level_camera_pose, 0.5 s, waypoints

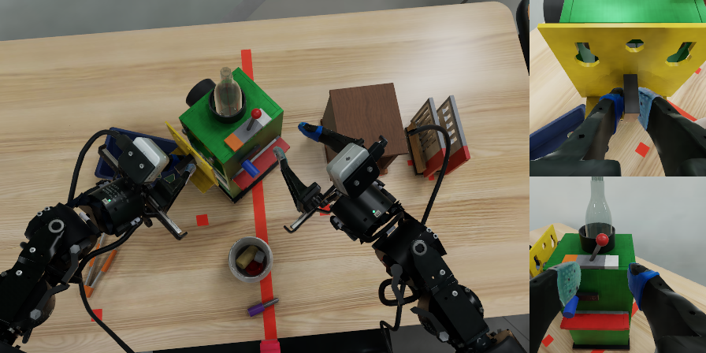R 34 555 202, -68 7 73, 73 -2 69, 38. L -111 636 191, 62 51 60, 69 0 -72, 10. Camera 813, 0 96 26, 100 0 0
R508639300432507573573498569038 L472659298562551560569500428010

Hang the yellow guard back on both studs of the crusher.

R508639300432508573573499569038 L474659299562550560569502427000
